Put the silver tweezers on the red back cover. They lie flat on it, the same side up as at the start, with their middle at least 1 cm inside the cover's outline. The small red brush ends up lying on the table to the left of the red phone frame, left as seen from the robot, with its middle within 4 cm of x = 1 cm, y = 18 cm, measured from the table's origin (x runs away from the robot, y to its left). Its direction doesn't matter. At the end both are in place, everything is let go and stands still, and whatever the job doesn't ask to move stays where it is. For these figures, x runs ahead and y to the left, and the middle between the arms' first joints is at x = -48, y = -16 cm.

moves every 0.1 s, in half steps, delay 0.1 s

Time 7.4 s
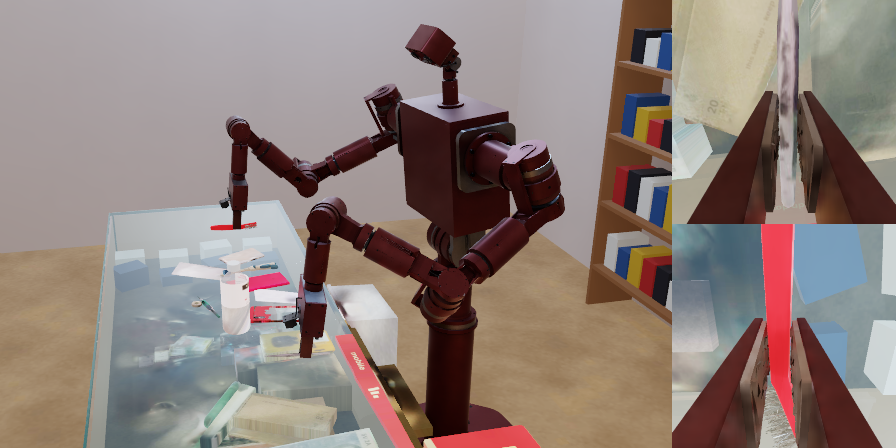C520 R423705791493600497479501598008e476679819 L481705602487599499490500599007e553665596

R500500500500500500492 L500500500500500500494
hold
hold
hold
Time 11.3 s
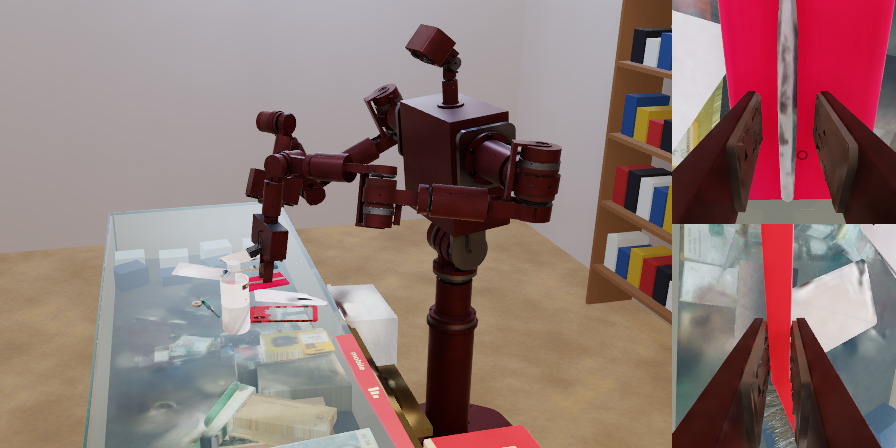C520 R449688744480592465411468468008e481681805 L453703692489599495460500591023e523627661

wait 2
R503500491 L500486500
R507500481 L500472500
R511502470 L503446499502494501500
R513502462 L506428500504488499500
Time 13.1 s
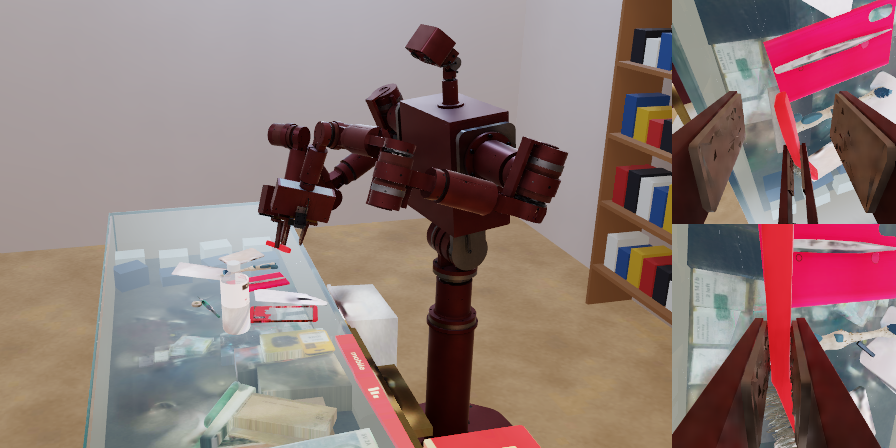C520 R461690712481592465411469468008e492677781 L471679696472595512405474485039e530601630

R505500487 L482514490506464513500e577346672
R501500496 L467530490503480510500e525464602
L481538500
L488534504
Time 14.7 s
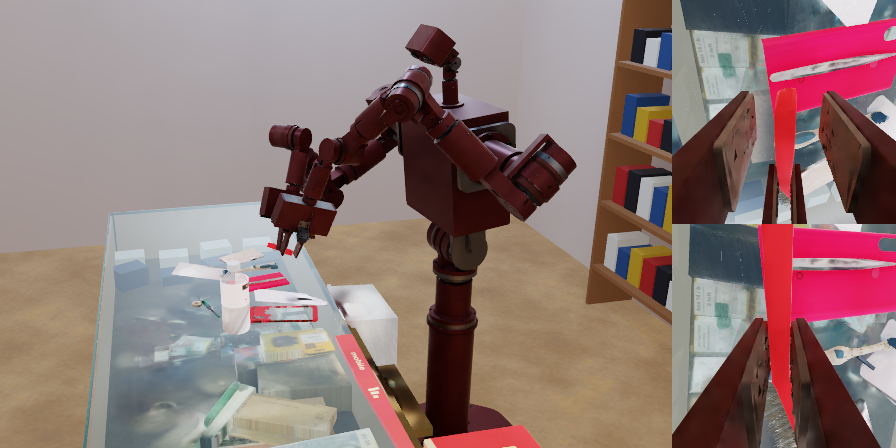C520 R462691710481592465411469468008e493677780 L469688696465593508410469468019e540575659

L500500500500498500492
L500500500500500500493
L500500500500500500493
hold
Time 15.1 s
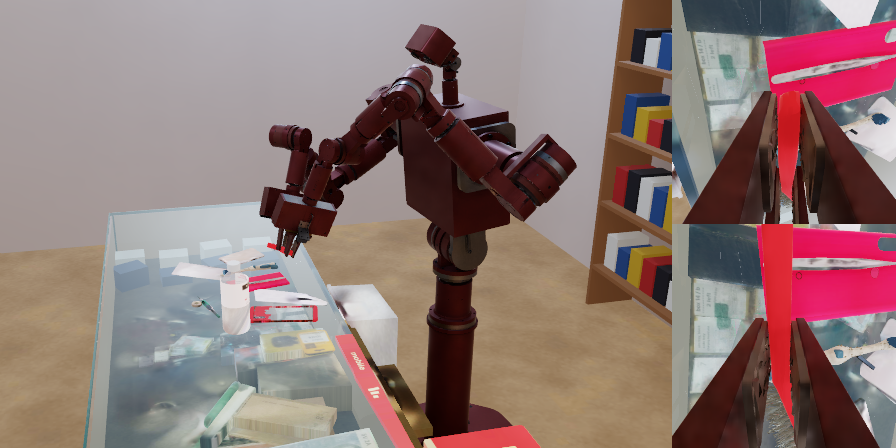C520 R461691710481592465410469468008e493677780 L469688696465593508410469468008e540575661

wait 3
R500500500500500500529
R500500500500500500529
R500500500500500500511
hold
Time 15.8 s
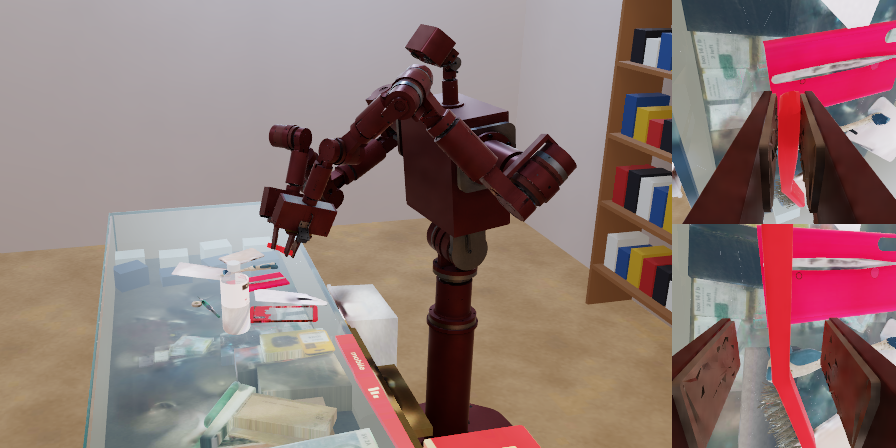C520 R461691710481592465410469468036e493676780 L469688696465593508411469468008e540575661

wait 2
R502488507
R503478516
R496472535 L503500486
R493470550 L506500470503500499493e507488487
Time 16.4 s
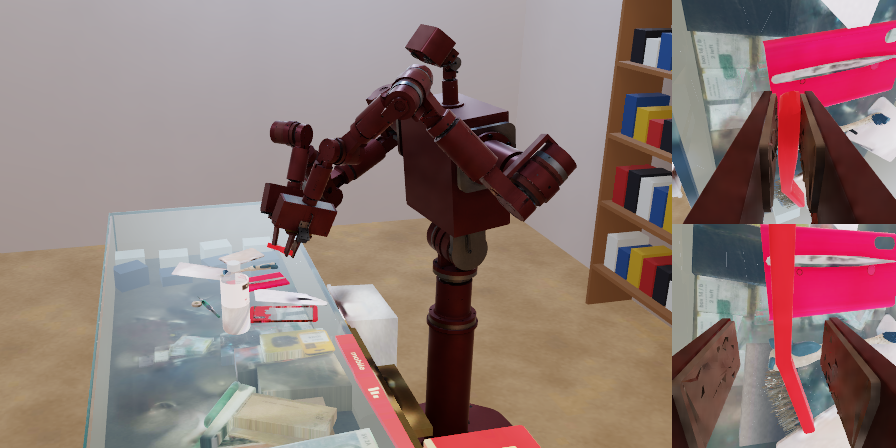C520 R462688712481592465411469468036e492676781 L469688696465593508410469468008e540574660

R482486574 L514500441506500496493e506484453
R472500592 L520498420508500494493
R470504597 L525498399511500493493
R469504599 L531500384512500491493
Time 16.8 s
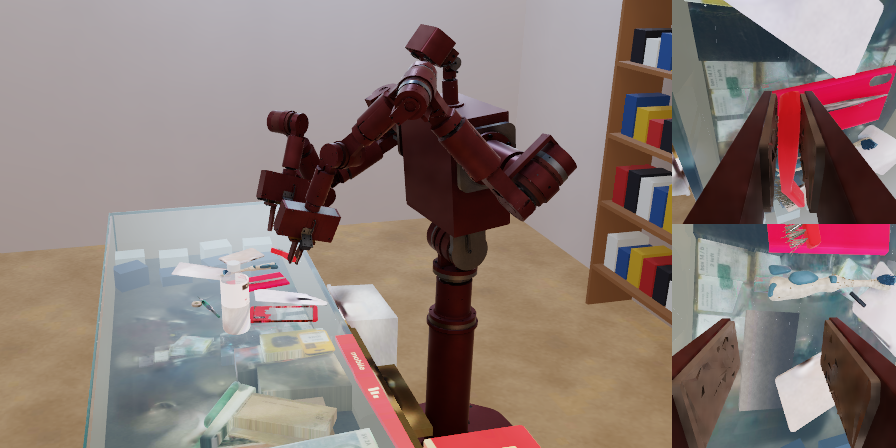C520 R457684729480591465411468468036e487678789 L472687681468594512409473468008e542572647

R471502594 L532500375512498489493
R474502584 L531500377512498491493
R481502559 L532500375512498491493
R487502536 L531498377512500491493
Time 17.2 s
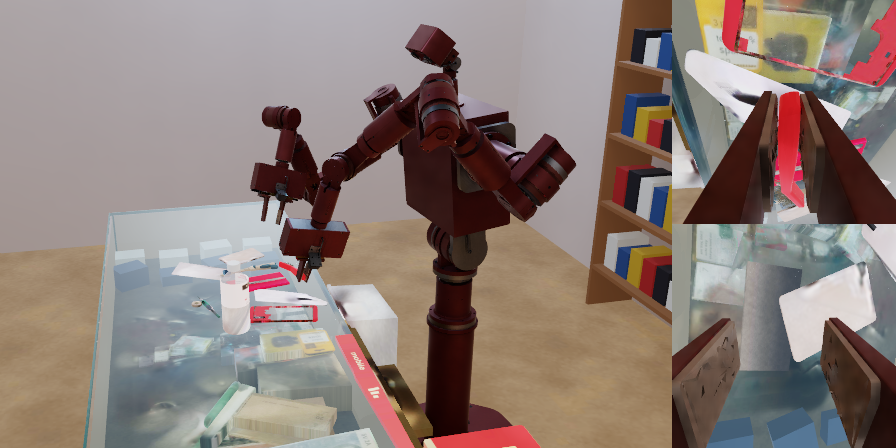C520 R451685747480591465411468468036e483681801 L479687655474595520408482466008e548574618

R496502518 L533500376512500491493
R499502504 L533500378512500491493
L531500377512500489493
Re506500489 L532502375512498489493e556570414
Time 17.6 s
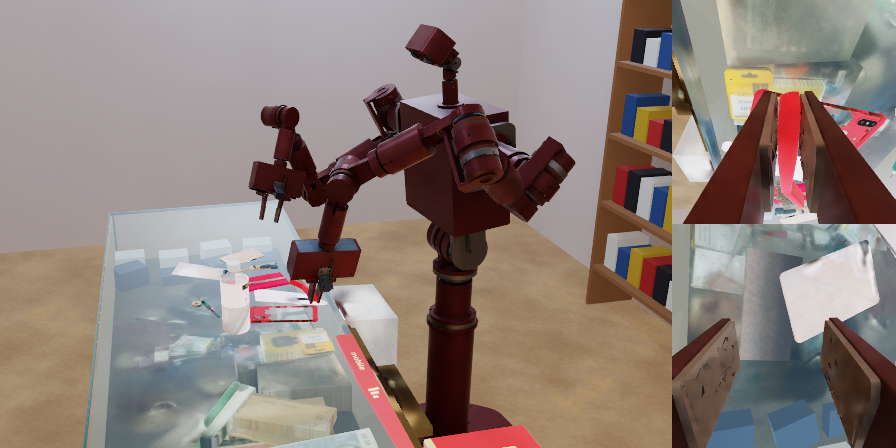C520 R450685751480592465411468468036e482682803 L486688628481594527406491467008e559584593

Re507500487 L531510390511498493493e546568431
L525518405508500494493
L518540438506500496493
L510556467503500497493
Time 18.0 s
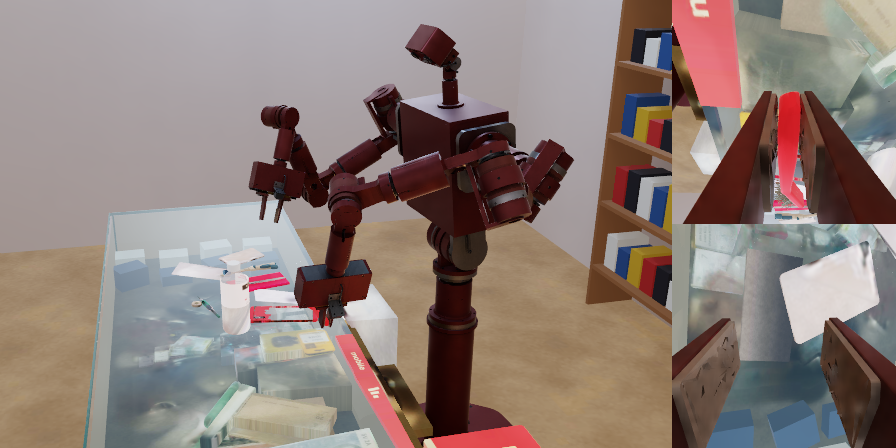C520 R450685751480592465411468468036e483682802 L492691606486593534406498466008e567596580

L505556485
L501554496e493538491
L502538501e496530492
L502524501
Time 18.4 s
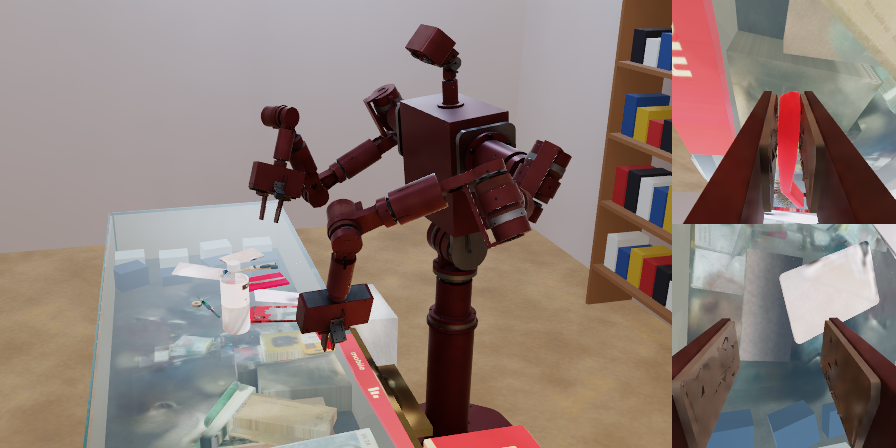C520 R450685751480592465411468468036e483682802 L493702603488593535406500467008e566604579

L500510500500500500521
L500502500500500500521
L500500500500500500507
Re505500491
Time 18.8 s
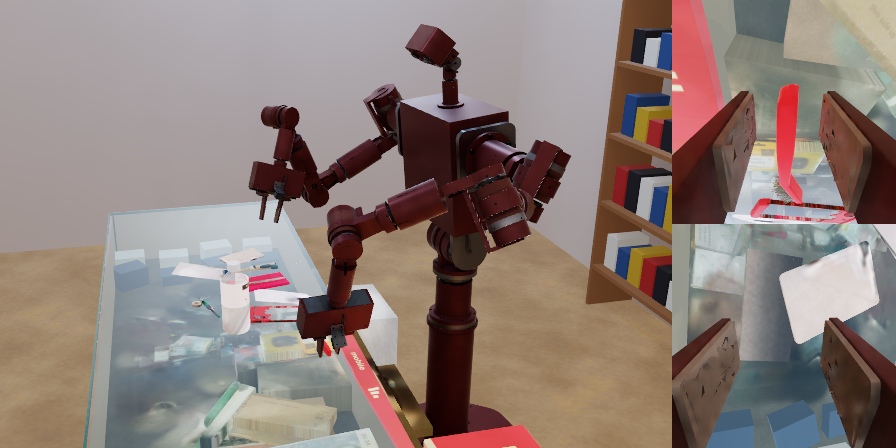C520 R450685751480592465411468468036e483682802 L493704603487593535406500466029e566605578

Re505500491
hold
hold
L501488496
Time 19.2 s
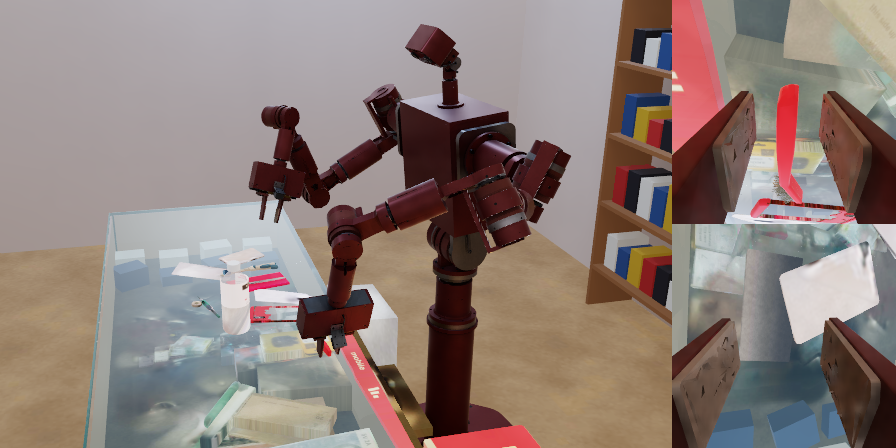C520 R450685751480592465411468468036e484682801 L493704603487593535406500466029e566605578

L503474492
L512450485
L520432480
L538432477
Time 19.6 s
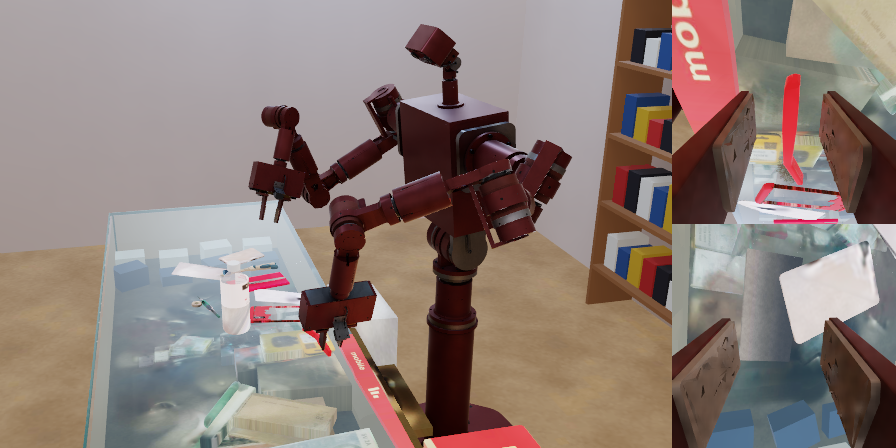C520 R450685751480592465411468468036e484682801 L495696601488593535406500466029e570603577

L553442476
L541458481e557498478
L524472487e537506486
L513488494
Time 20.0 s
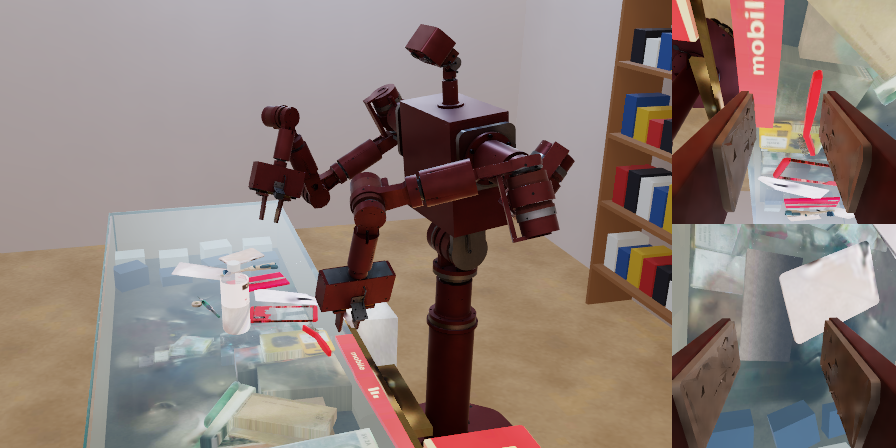C520 R450685751480592465411468468036e484682801 L503685596487593535406500466029e580599574

hold
hold
hold
hold
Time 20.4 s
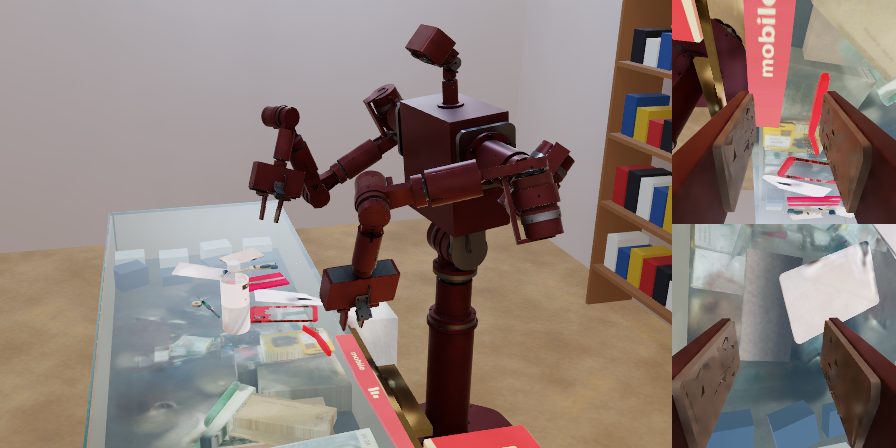C520 R450685751480592465411468468036e484682801 L505685596487593535406500466029e582600573

hold
hold
hold
hold
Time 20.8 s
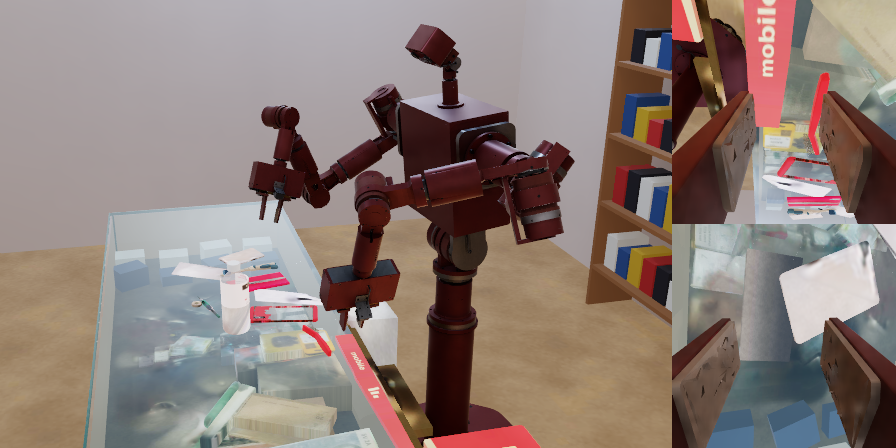C520 R450685751480592465411468468036e484682801 L505685596487593535406500466029e582600573

hold
hold
hold
hold
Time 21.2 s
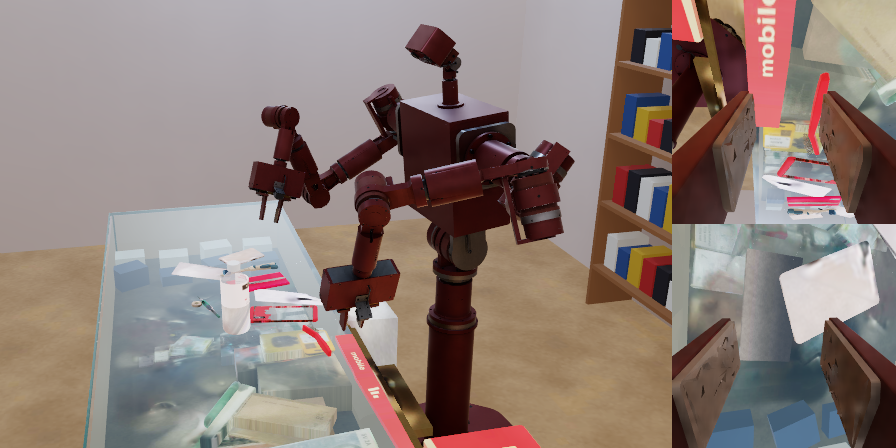C520 R450685751480592465411468468036e484682801 L505685596487593535406500466029e582600573

hold
hold
hold
hold
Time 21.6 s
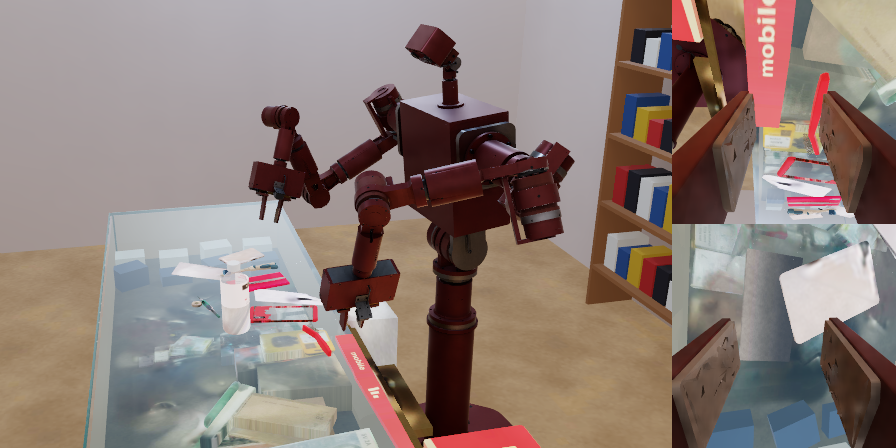C520 R450685751480592465411468468036e484682801 L505685596487593535406500466029e582600573

done
